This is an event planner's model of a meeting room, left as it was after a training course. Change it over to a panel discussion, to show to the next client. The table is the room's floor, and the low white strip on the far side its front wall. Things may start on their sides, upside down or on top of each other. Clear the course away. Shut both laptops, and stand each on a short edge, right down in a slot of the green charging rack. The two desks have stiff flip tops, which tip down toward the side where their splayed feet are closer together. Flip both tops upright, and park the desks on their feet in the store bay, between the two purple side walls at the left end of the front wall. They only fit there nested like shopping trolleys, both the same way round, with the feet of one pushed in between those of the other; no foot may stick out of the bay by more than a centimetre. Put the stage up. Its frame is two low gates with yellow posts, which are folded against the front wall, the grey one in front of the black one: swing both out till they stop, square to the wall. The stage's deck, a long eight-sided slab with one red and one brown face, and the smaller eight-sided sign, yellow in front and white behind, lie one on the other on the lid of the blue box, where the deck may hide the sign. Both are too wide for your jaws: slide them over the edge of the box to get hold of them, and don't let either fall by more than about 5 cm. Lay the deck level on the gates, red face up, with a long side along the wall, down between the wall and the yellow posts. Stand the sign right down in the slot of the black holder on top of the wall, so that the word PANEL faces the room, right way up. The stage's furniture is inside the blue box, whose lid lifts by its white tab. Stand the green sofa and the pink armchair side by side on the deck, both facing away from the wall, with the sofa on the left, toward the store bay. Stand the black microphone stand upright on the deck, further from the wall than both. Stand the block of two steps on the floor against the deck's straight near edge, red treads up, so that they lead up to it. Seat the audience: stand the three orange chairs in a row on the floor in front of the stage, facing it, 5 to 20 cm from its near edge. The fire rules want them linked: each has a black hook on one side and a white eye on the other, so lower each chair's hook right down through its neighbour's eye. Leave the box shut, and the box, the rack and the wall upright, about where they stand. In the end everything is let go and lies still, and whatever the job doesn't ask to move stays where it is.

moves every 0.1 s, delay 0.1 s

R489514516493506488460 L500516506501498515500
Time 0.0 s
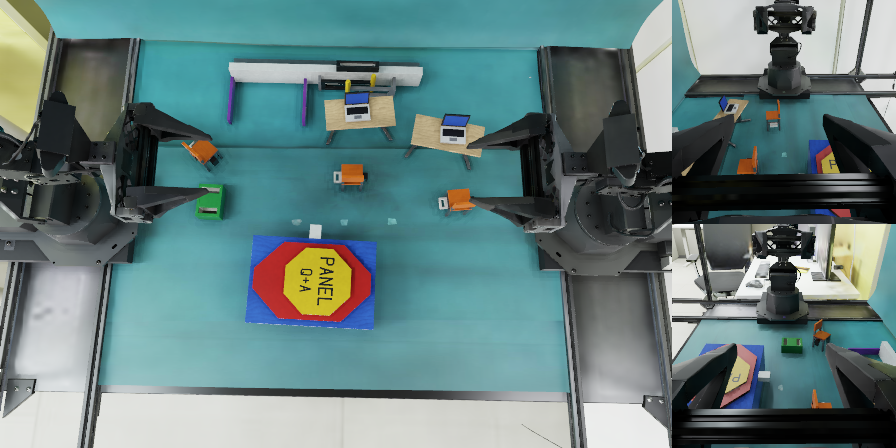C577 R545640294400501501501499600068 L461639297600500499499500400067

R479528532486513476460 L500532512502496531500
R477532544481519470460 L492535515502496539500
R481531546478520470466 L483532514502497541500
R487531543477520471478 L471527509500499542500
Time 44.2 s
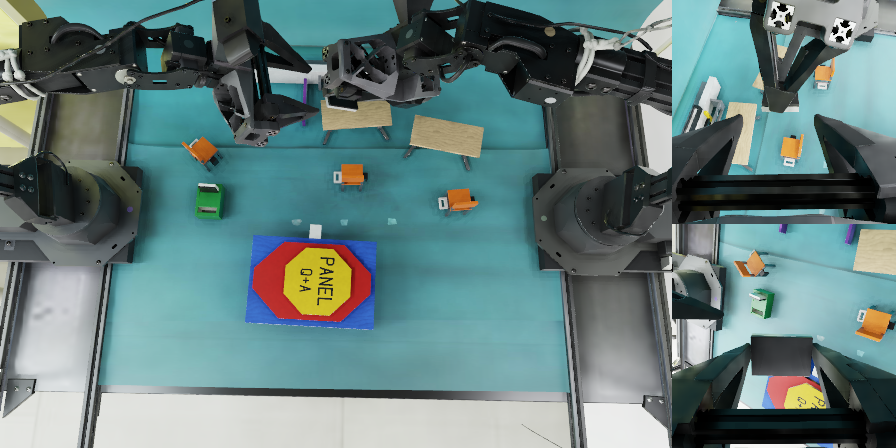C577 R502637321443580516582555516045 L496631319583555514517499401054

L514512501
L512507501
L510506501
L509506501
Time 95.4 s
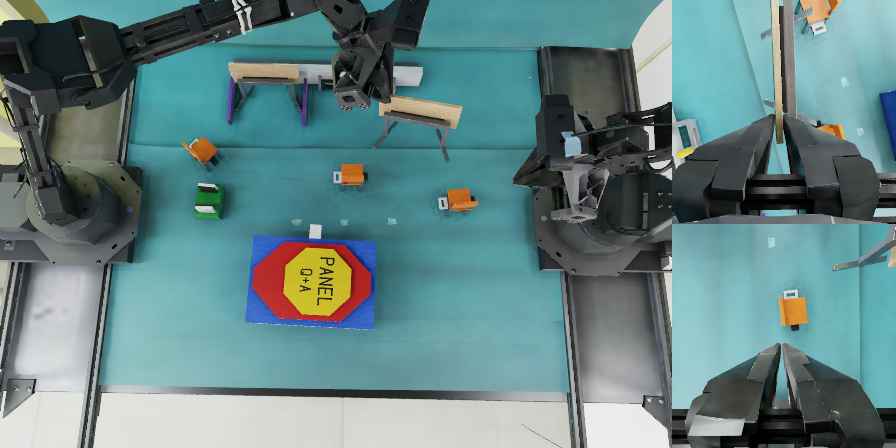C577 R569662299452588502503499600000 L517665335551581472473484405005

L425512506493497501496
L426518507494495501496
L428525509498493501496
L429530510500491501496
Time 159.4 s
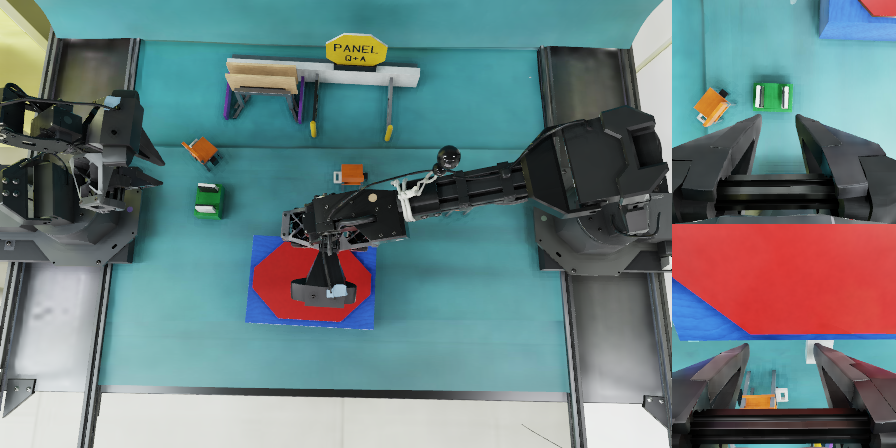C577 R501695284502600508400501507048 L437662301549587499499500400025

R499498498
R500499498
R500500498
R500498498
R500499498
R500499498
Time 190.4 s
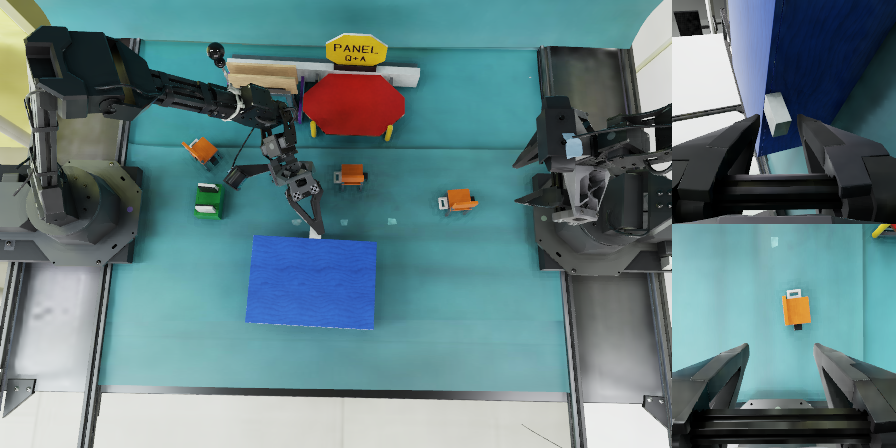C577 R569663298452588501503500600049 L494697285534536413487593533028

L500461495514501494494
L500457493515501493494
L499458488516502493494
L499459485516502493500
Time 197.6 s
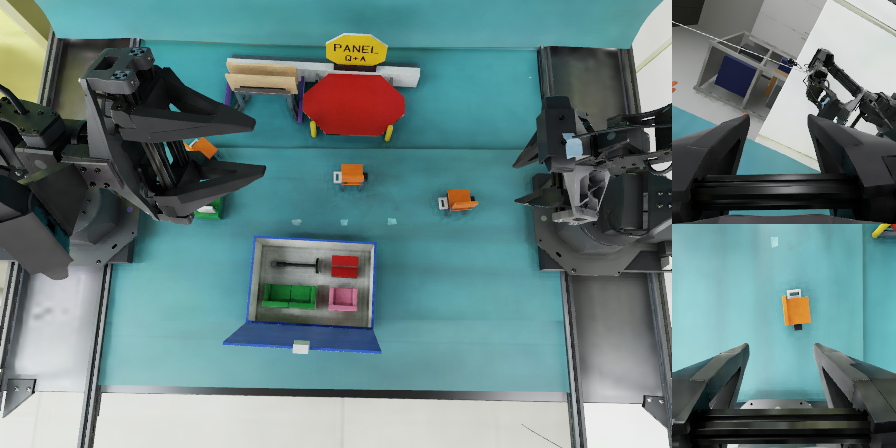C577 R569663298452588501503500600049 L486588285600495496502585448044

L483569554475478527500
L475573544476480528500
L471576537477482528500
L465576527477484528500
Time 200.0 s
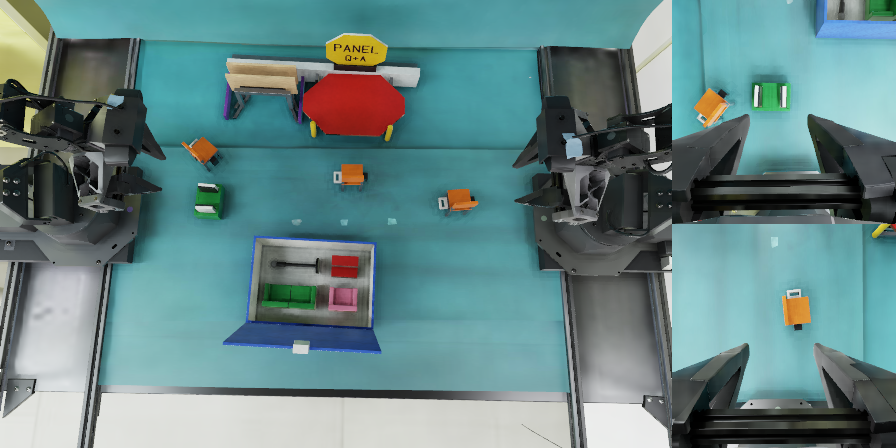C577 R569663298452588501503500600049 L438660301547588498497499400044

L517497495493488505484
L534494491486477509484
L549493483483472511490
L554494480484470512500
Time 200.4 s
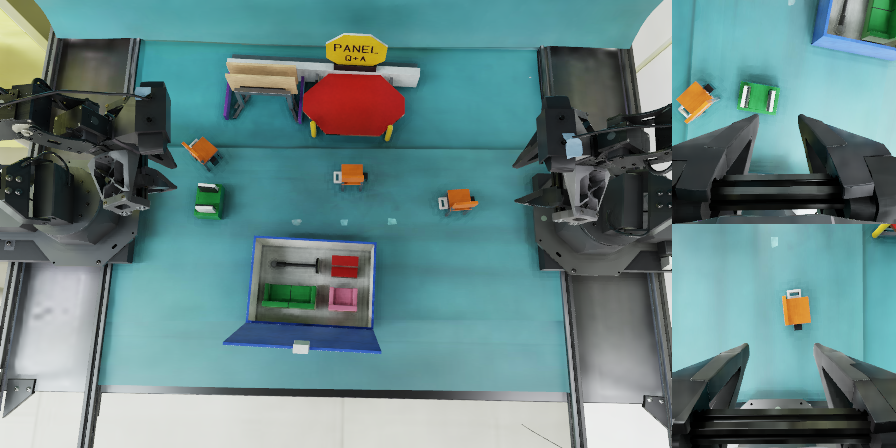C577 R569663298452588501503500600049 L447661298538592496523486404028

L556501476486469512500
L556506472488468513500
L555514468491468512500
L554519464493468512500
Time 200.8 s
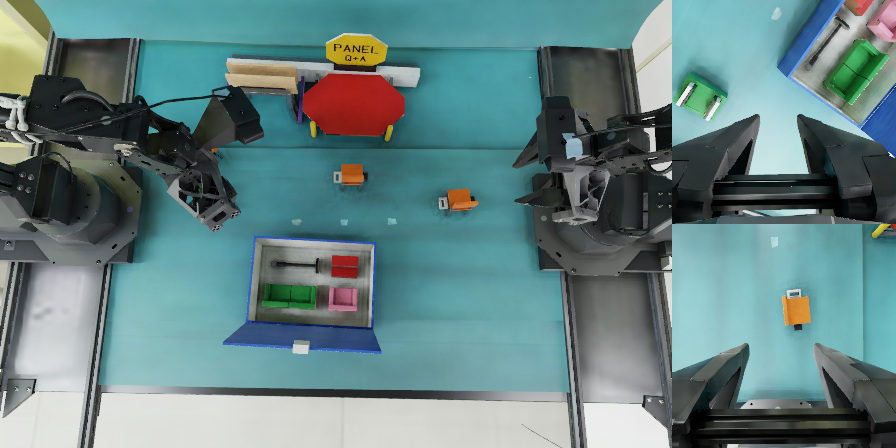C577 R569663298452588501503500600049 L466666289522597493564480426028

L550525461495468511500
L547529459497468511500
L542532457499470509500
L537535456500471508500
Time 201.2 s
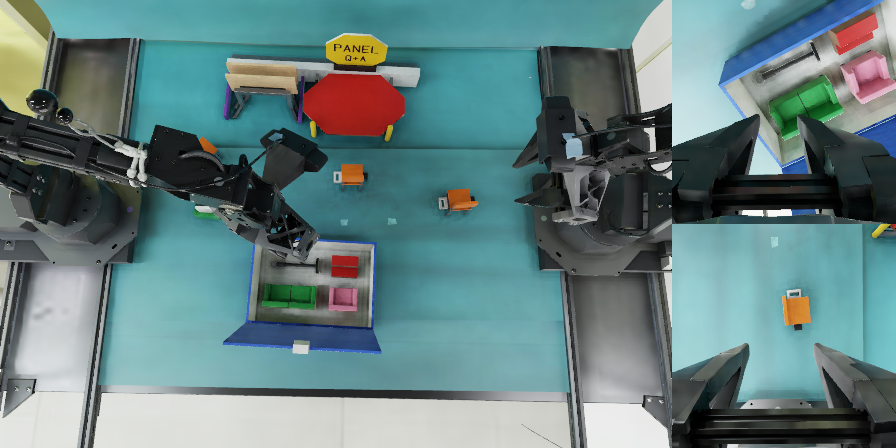C577 R569663298452588501503500600049 L483680276507600495592491461028

L531538456502472507500
L527541456503472507500
L517520470502483503500
L508501485501494500500
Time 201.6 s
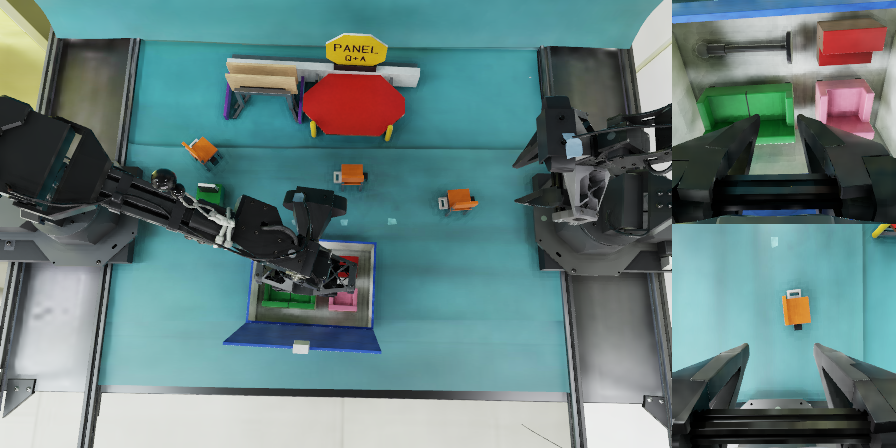C577 R569663298452588501503500600049 L491698262497600499600503493028

L505487495500499497500
L504486498500500497500
L504485499500499497500
L503485499500499497500
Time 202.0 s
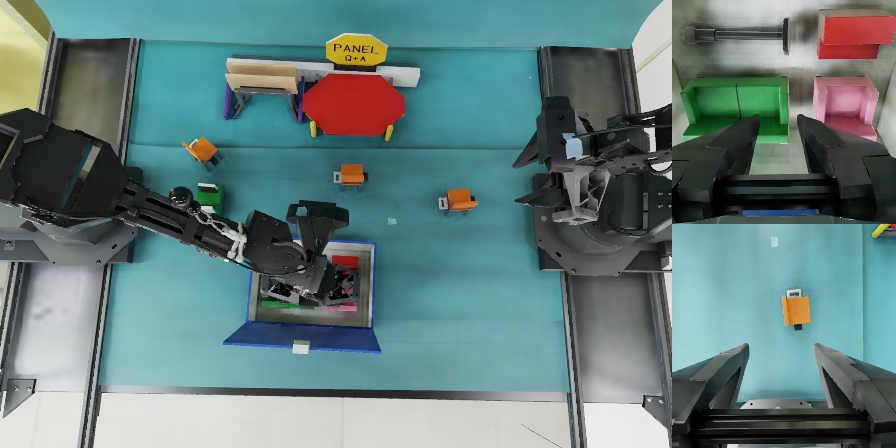C577 R569663298452588501503500600049 L492699261496600500600504494028

L503487498500500497500
L502488498500500497500
L501491498
L501494498
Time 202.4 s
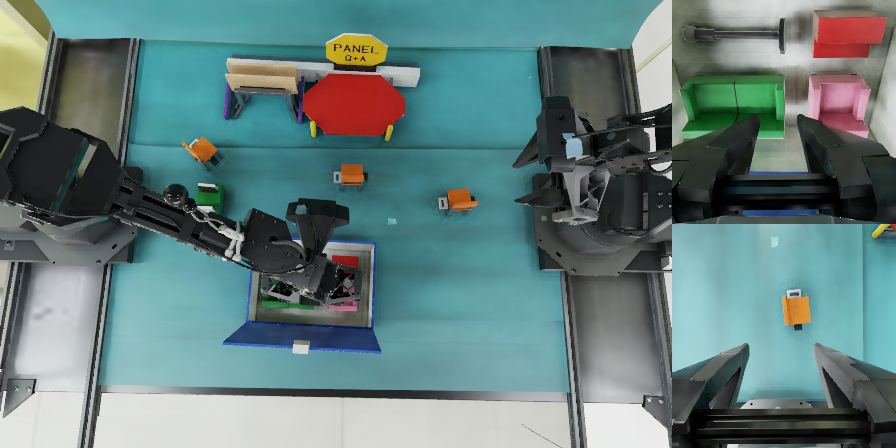C577 R569663298452588501503500600049 L492696262499600500600501495028

L500498499
hold
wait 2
L499511501
L498519500
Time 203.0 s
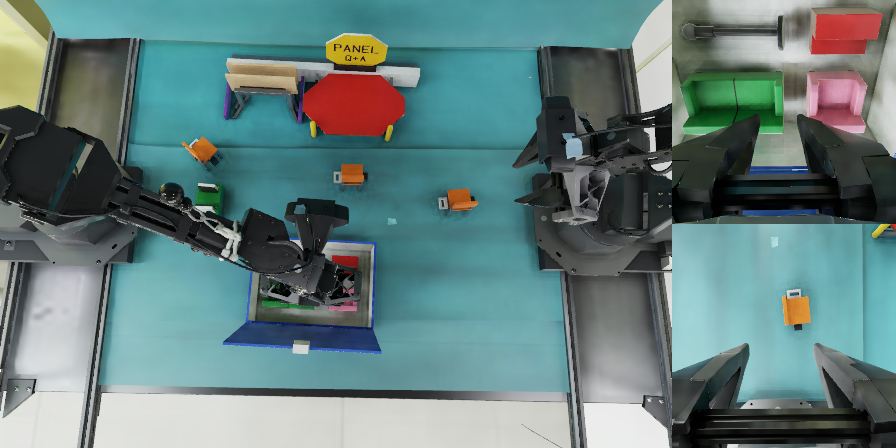C577 R569663298452588501503500600049 L493695261500600500600500494028

L496526501501499501500
L494528502
L493528502502500502500
L493523502502500503500
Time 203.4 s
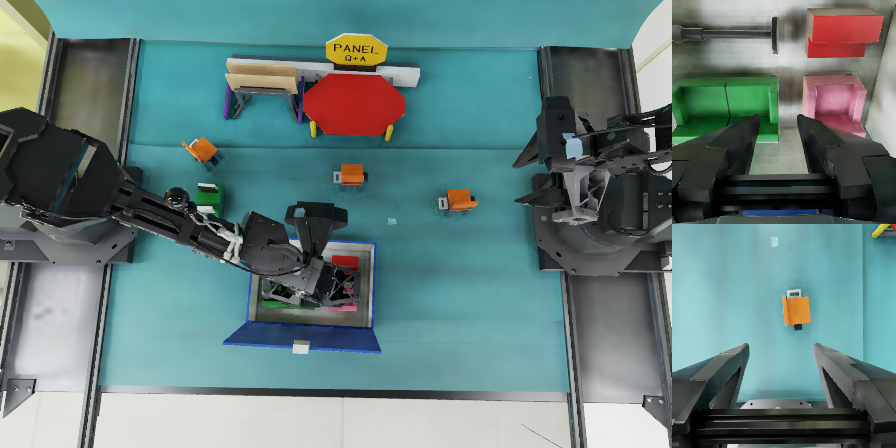C577 R569663298452588501503500600049 L493700261502600500600498495028

L494521501502500503500
L494520502501500503500
L494521502501500503500
L493521503501500503500
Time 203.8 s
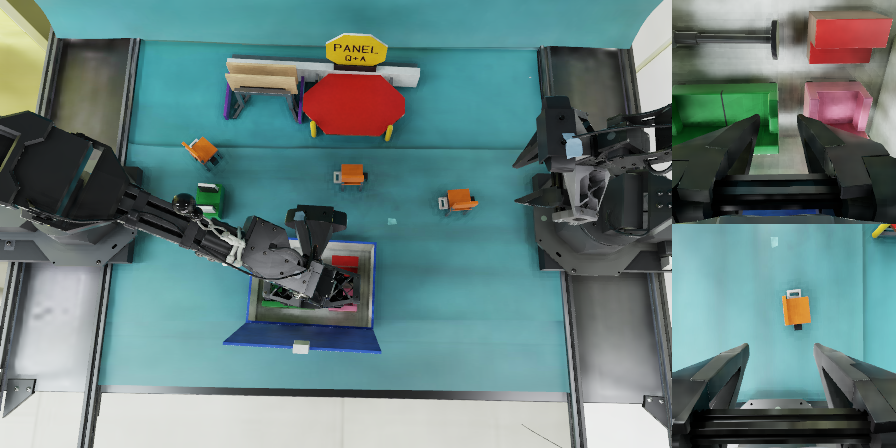C577 R569663298452588501503500600049 L493703261503600501600497495028

L494516503501500503500
L496511501
L495510501
L496509501
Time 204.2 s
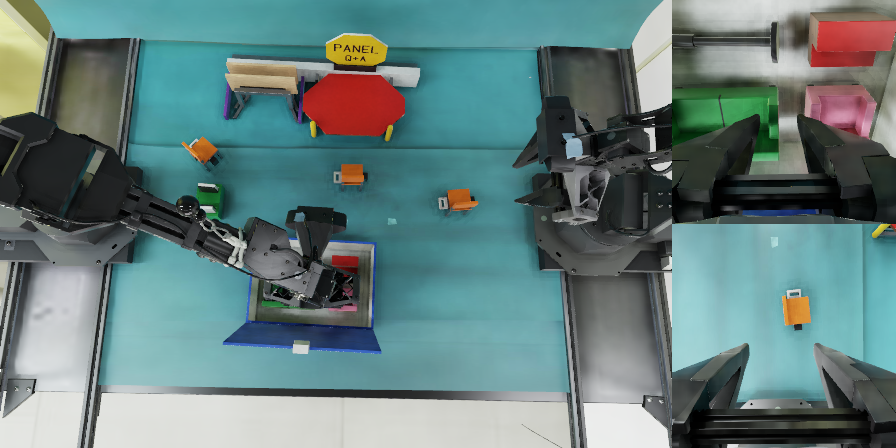C577 R569663298452588501503500600049 L493704261502600501600498495028

L497509502
L497509502
L497509501
L497509501
L498508501
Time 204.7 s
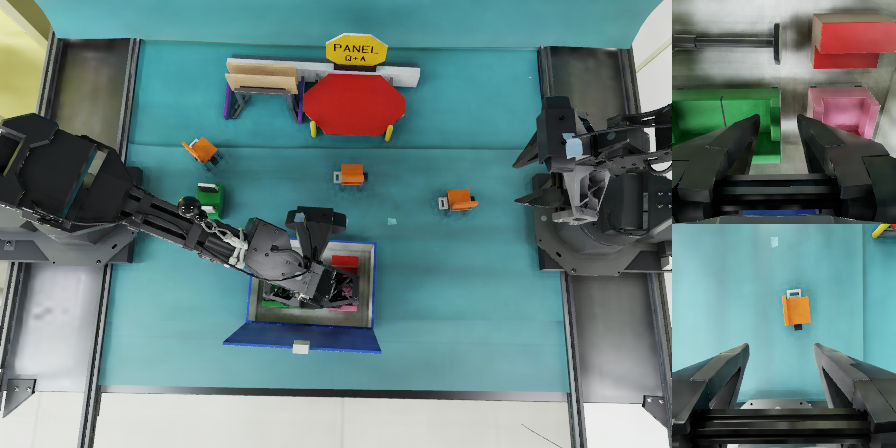C577 R569663298452588501503500600049 L493705261501600501600499495028

L498505501
L499502500
L499502501
L499502501
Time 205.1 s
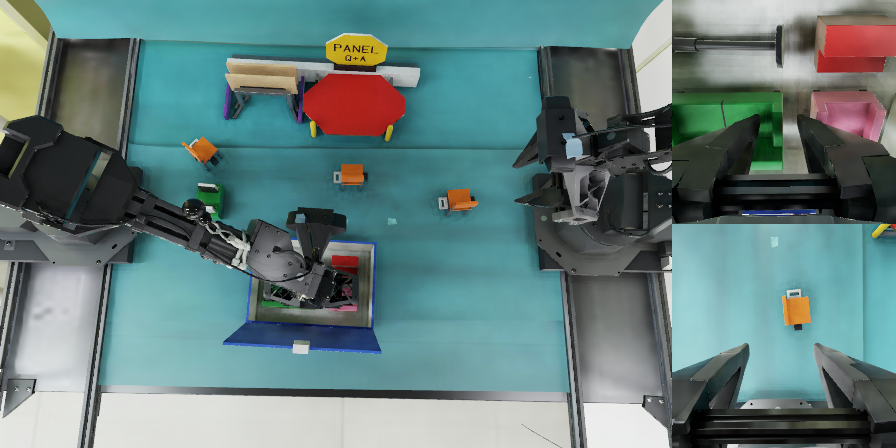C577 R569663298452588501503500600049 L492707261500600501600500495028

hold
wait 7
L500499500500500499472
L501499500500500499472
L501499501500500499486
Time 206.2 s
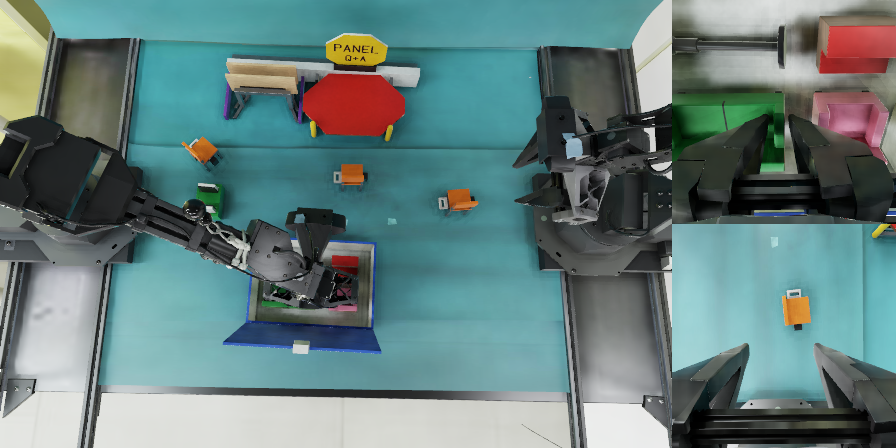C577 R569663298452588501503500600049 L492707261500600501600500495011

L501499500500500499493
L500500501500500500493
L501499500500500500493
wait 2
L499481500
L500462501
L502445500
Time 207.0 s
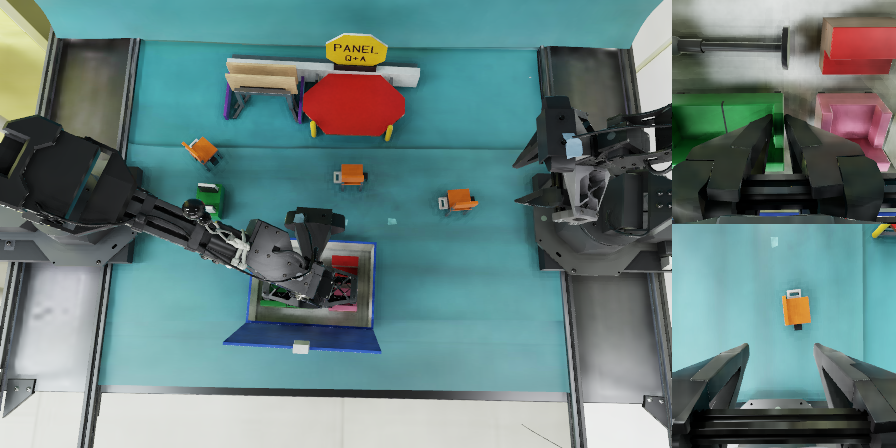C577 R569663298452588501503500600049 L491704262498600502600502495008

L505436498499500497493
L509443507499510497493
L512451517499520498493
L516469530499530498493
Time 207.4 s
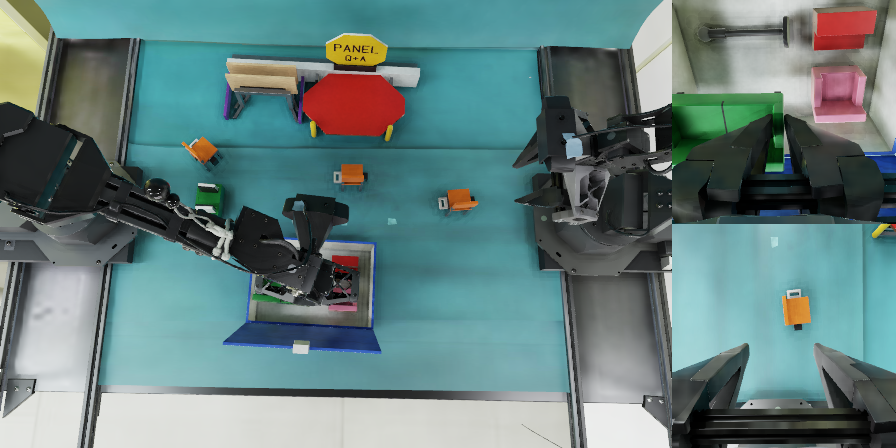C577 R569663298452588501503500600049 L492687263498600502598502482008

L519482540499535498493
L519489545499538497493
L519491545498539497493
L518493544499540497493
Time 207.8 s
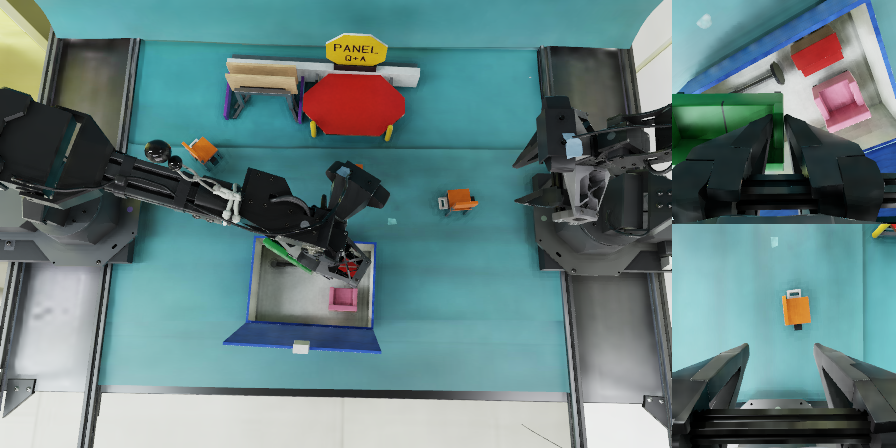C577 R569663298452588501503500600049 L497685278499600502577502437008

L517493544499540497493
L516495545500540498493
L514497546500539498493
L512497547501539498493
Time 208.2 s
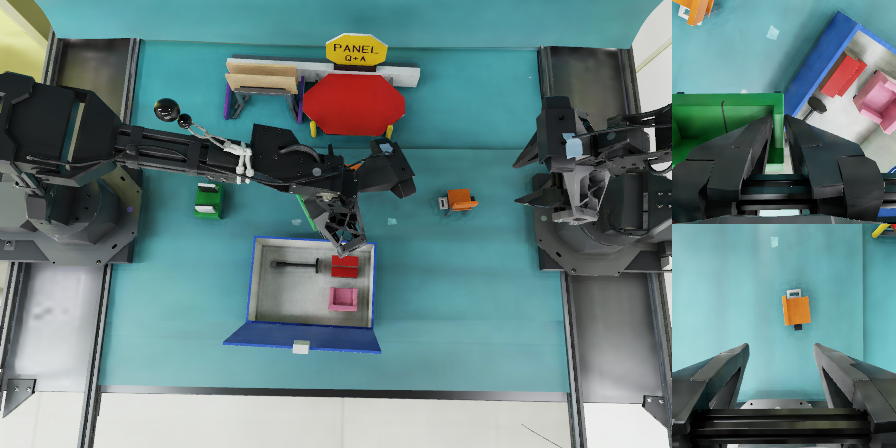C577 R569663298452588501503500600049 L500684293500600501534501406008

L511497547501539497493
L510498548501539497493
L508497548501540498493
L506497549501539498493
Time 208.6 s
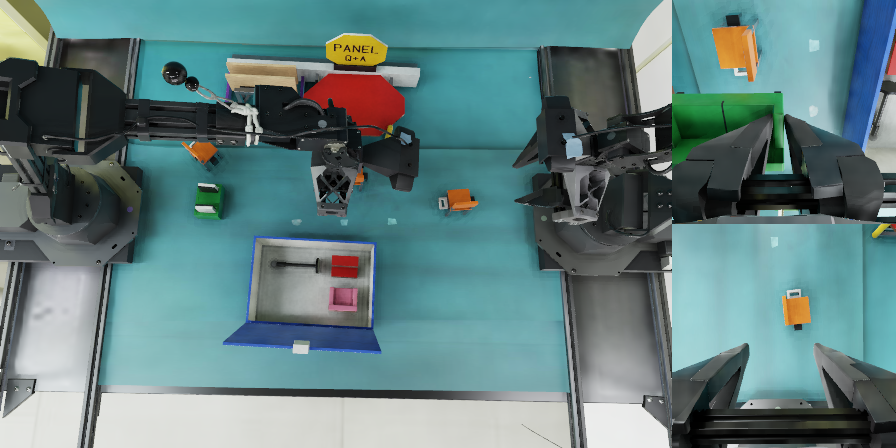C577 R569663298452588501503500600049 L502685310501600501481501402008

L504498549501539498493
L501500549501539499493
L500501548501539499493
L498502547500539499493
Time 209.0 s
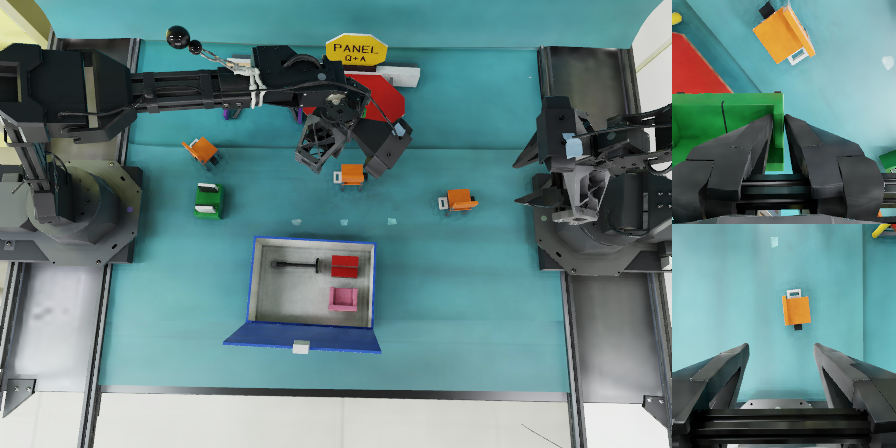C577 R569663298452588501503500600049 L501686326500600501434501425008

L496505547500540499493
L493506547500539499493
L490507546499539500493
L487509544498539501493
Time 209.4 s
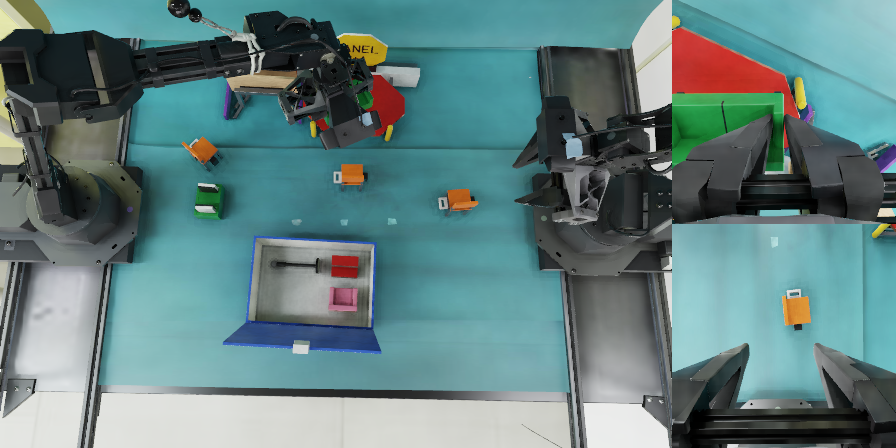C577 R569663298452588501503500600049 L496690342499600501405499470008

L484512544498539501493
L491507528498523500493
L498501513499508499493
L503499503
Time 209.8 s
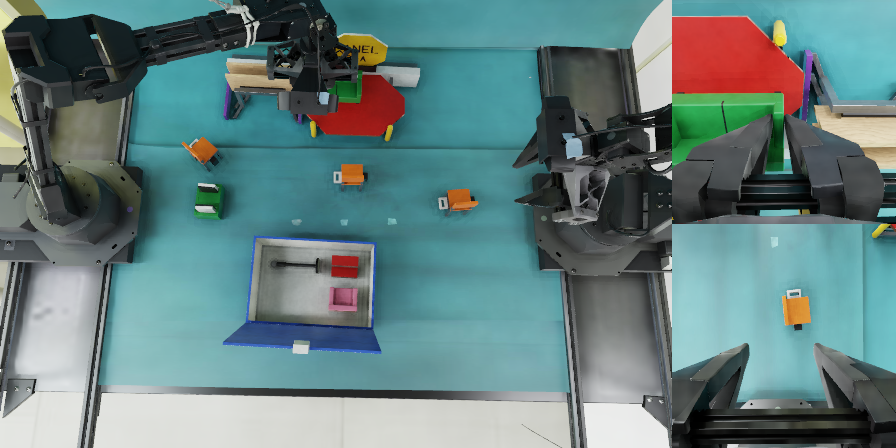C577 R569663298452588501503500600049 L491693353496600500400496502008

L505497499
L505497499
L504498499
L505498499
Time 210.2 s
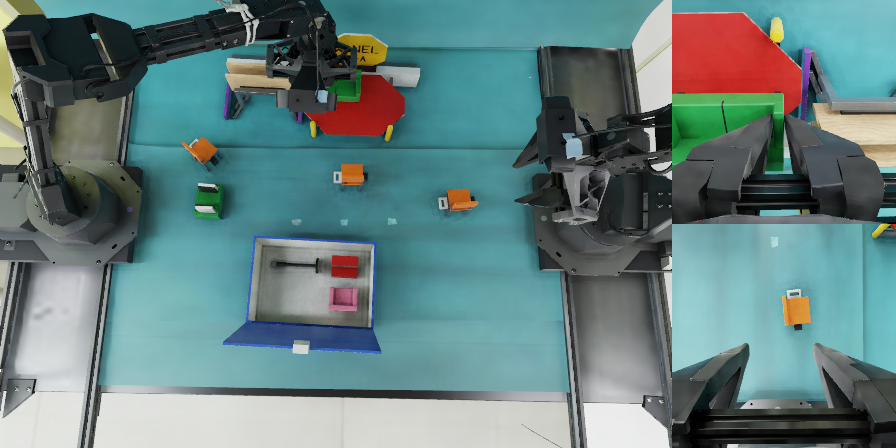C577 R569663298452588501503500600049 L491693353497600500400497503008

L503498499
L502498500
hold
hold
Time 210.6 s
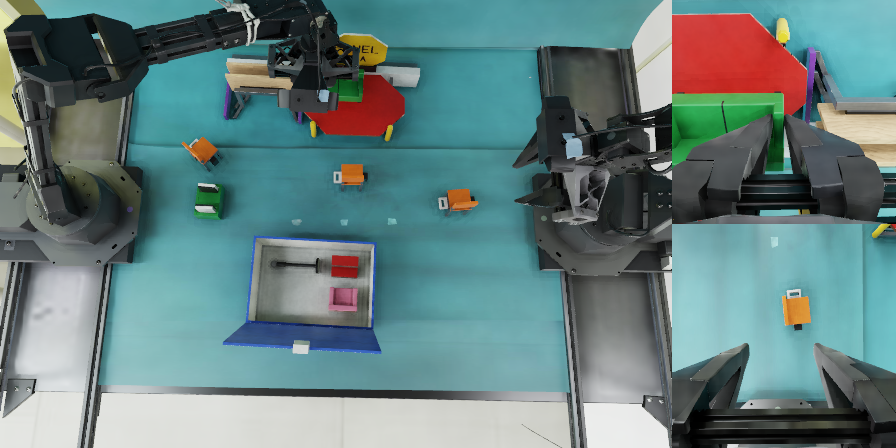C577 R569663298452588501503500600049 L493693353498600499400498503008

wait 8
L499506500502500500493
L499512500504499500493
L497515500504499501493
L496514499503499502493
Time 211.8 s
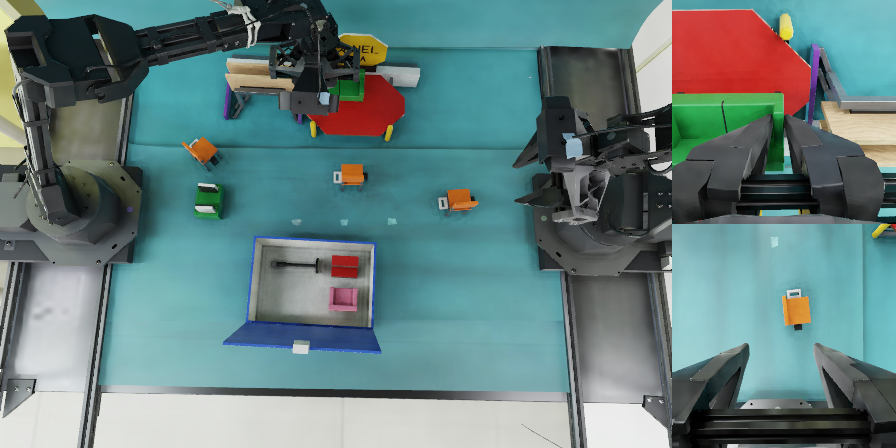C577 R569663298452588501503500600049 L493695354499600503400499503008

L495513499
L496513499
L495514499
L496512498
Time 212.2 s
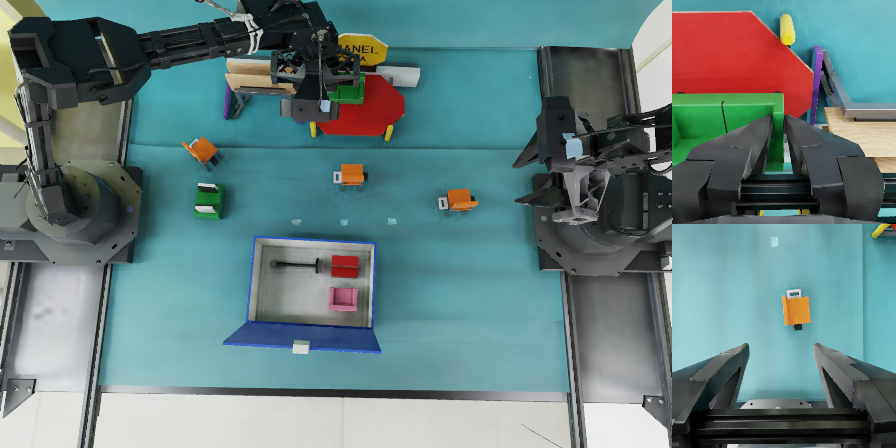C577 R569663298452588501503500600049 L493698354498600504400498503008

L497507499
L498502499500499500493
L497502499
L497503498
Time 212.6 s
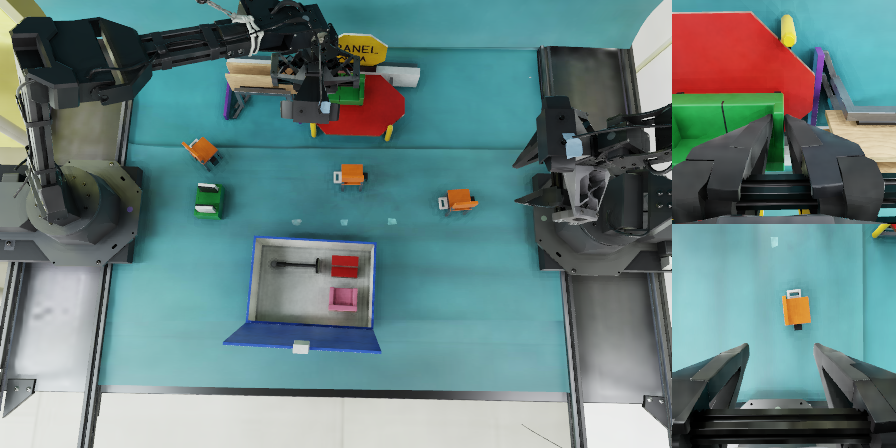C577 R569663298452588501503500600049 L493698354499600505400499503008

L496503499
L496502499
L497502498
L496502499
L496502499
L497502499
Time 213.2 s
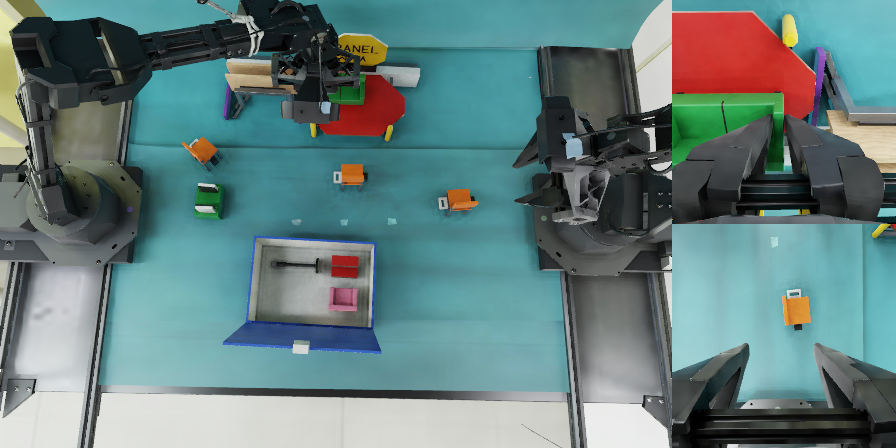C577 R569663298452588501503500600049 L493698354499600505400499503008

L498501499
L498501499
L498501499
hold
hold
L499501499
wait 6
L499501500500500501520
L500501500500500501520
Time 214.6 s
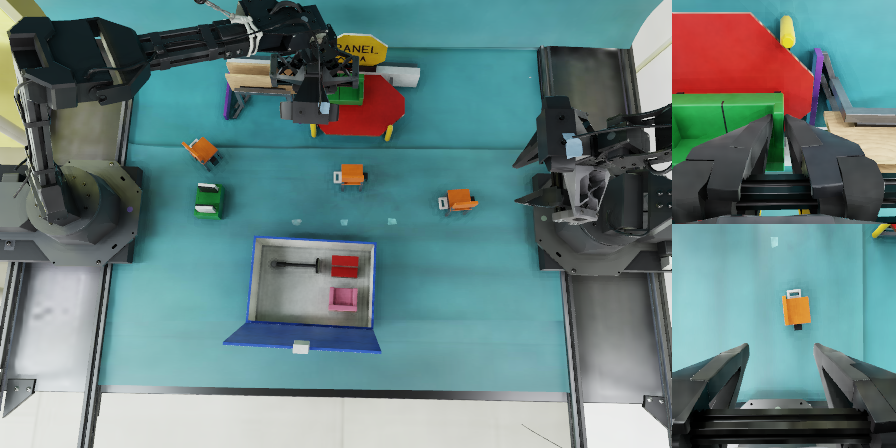C577 R569663298452588501503500600049 L493698354499600505400499502010

L501501500500500500515
L503501500
L503501500
L503501500
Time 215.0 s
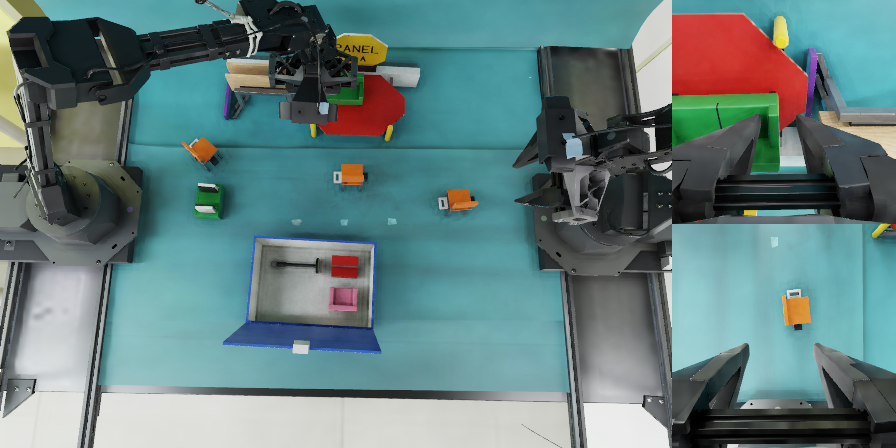C577 R569663298452588501503500600049 L492698354497600505400497502026

L503501500
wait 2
L501491499
L501481499
L500465496500498499500
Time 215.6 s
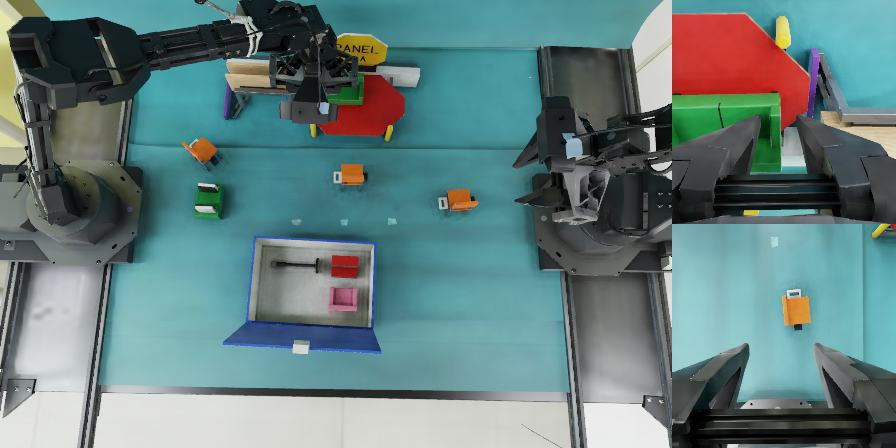C577 R569663298452588501503500600049 L492698353497600504400497502027

L501449494501496497500
L495435480502486491500
L488431468503477487500
R478492495492512495489 L478435457502472486500
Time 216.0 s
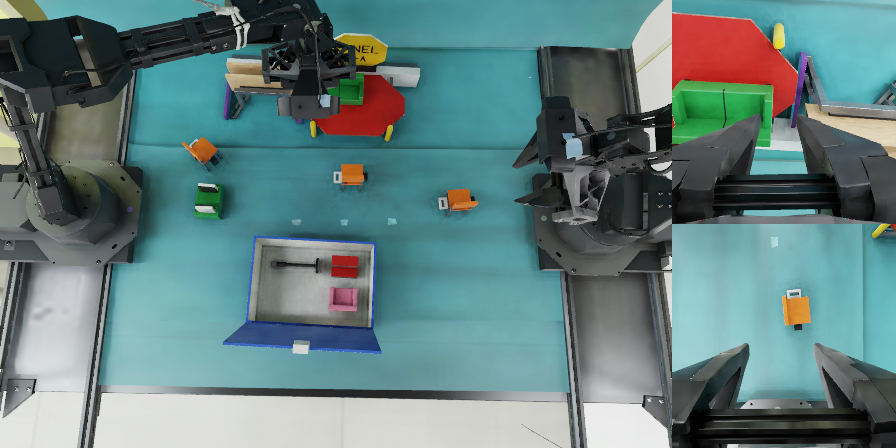C577 R569663298452588501503500600049 L490685349499600504401500489027

R456484491484524490489 L471442454500471486500
R438484484481531488493 L465450453498470485500
R432488480482532487500 L460455453497469485500
R429497475484533487500 L455464454495468485500
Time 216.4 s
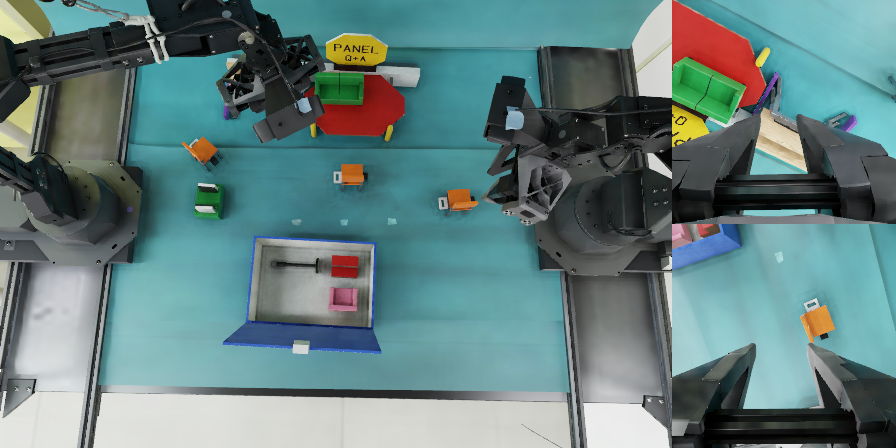C577 R551659294465594498542518589038 L478665330515599506416516447027

R428504472486534487500 L451470454493467485500
R431515467489533488500 L449479457490467485500
R434522464492532488500 L447486459488468485500
R439529461494531489500 L447496462486468485500
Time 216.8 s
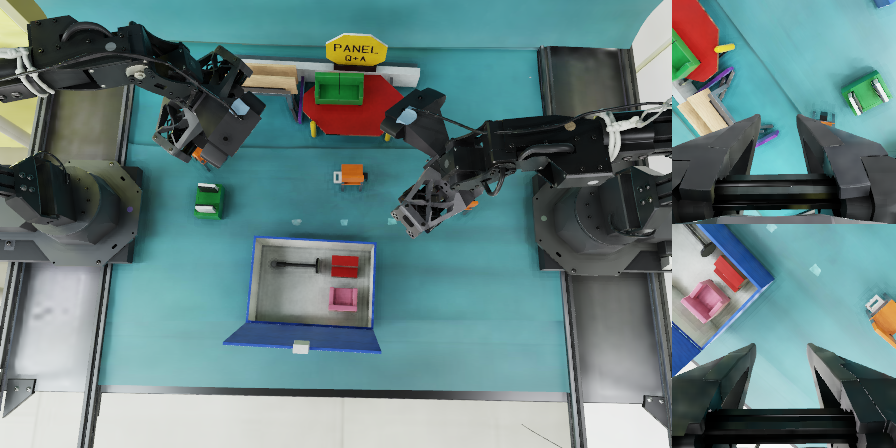C577 R526666285481598496580518557038 L460657314530595504450520415027

R444534461496531490500 L448503465484468486500
R451540459498530491500 L450512469483469488500
R456543458499529491500 L453518472481470488500
R464548456501528492500 L471515484488482493500
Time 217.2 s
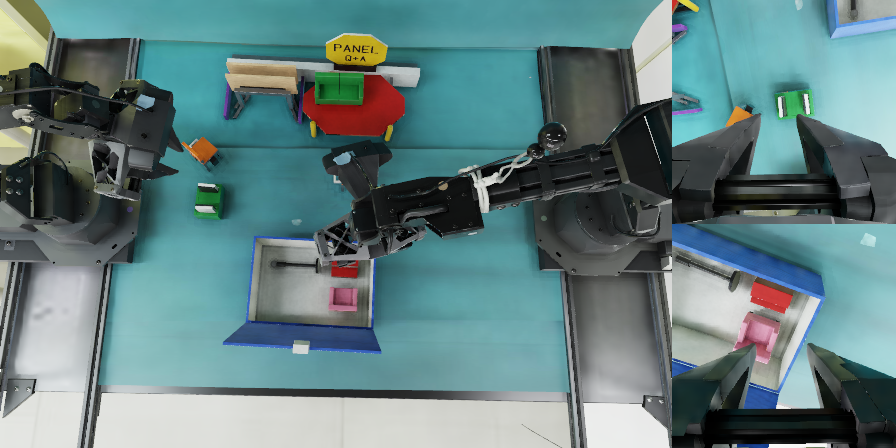C577 R507683272494600498598506518038 L441659302546589500492504400027

R468549456502527493500 L489507494495493497500
R481528470502516497500 L500503500
R492505485501505500500 L502502501
R496489495 L502501502
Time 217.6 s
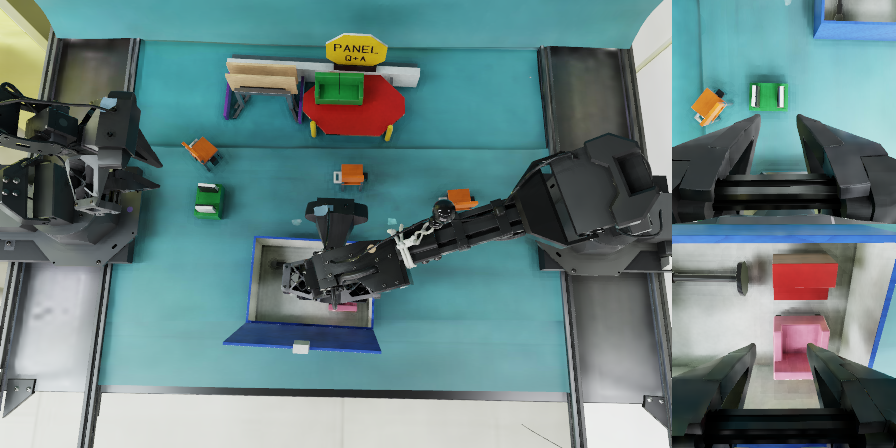C577 R500699262502600501600498494038 L437660300549587498498499400027

R498487498 L502501502
R498488499 L502501501
R498487499 L502500501
R498488498 L502499501
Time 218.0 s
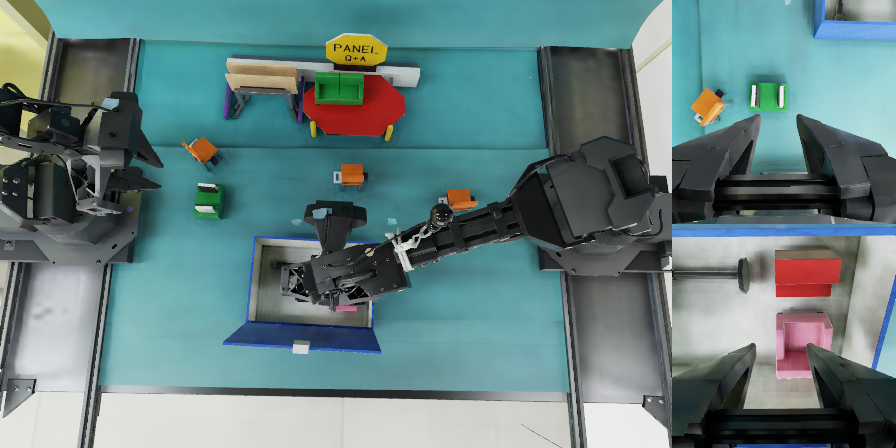C577 R500699262502600501600498494038 L437661300548588498498499400027

R498489499 L501498501
R499490498
R500493498
R500496498
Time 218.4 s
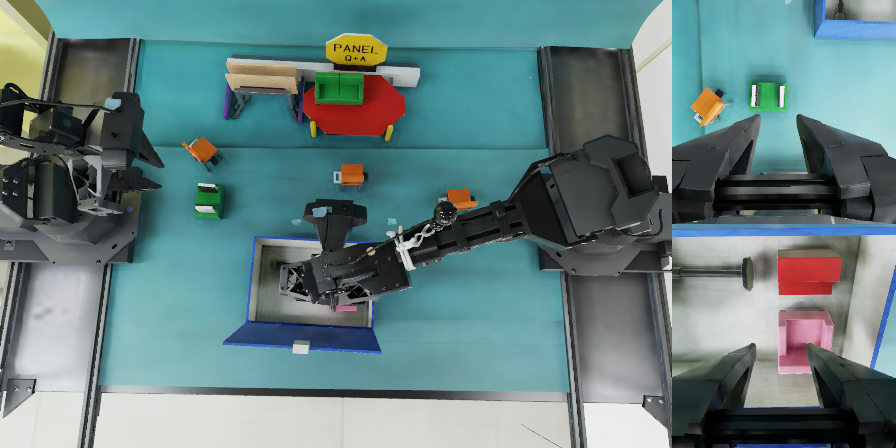C577 R499696262501600501600500494038 L438661300548588498498499400027

R501498499
L501498501
hold
hold
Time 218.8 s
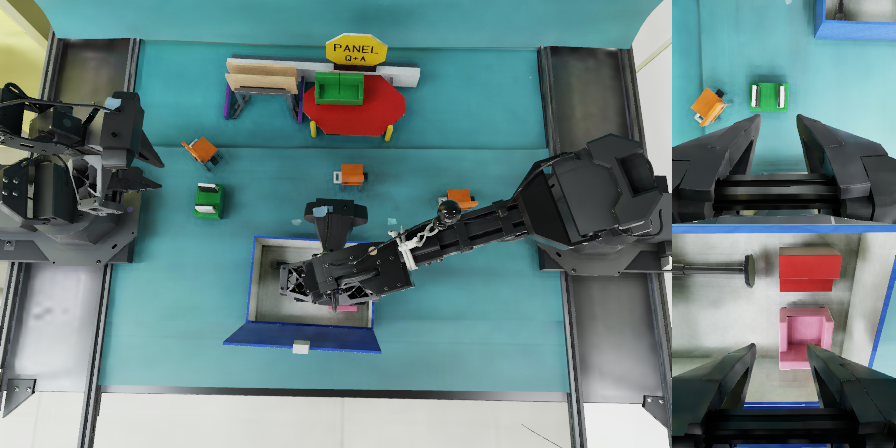C577 R499696262500600501600500494038 L438661300548588498498499400027

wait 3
R501511499
R501520498
R502525498
R504526499501500497500
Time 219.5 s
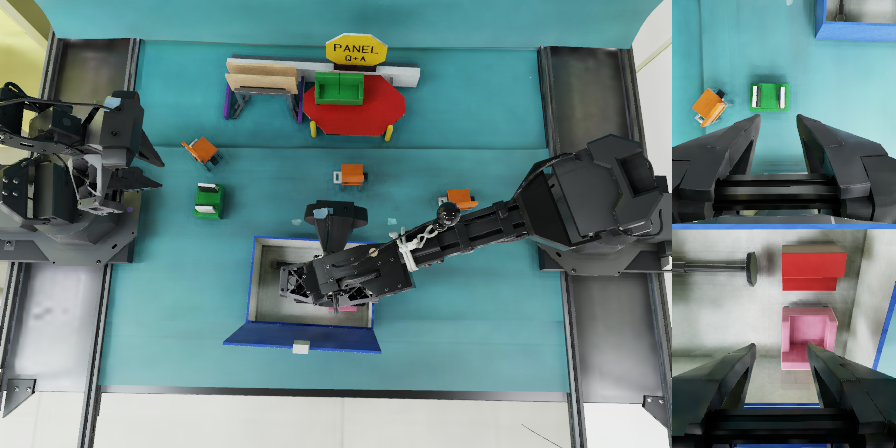C577 R499697261498600501600502494038 L438661300548588499498499400027

R504527499501500496500
R505523500501500496500
R505521501501500497500
R505521501501500497500
